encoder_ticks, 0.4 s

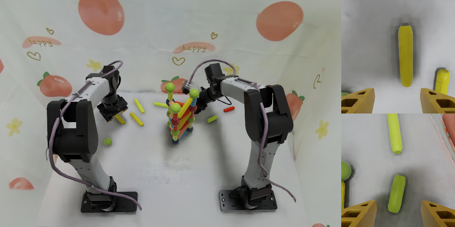R joints 13 113 74 -31 -33 -46, 394 -61 59, 15 61 -78, 92 -37 -11, 45. L joints -1 103 73 -55 -5 -42, 342 259 69, 8 9 -99, 65 -76 -2, 44. Camera -124 20 829, 52 0 -85, -1 -100 -1
2200,3335,2892,1699,1667,1519,45,2035,3222,2876,1421,1990,1574,44

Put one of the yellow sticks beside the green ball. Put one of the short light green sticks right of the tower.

2200,3335,2892,1699,1667,1519,44,2030,3238,2901,1431,1975,1544,44
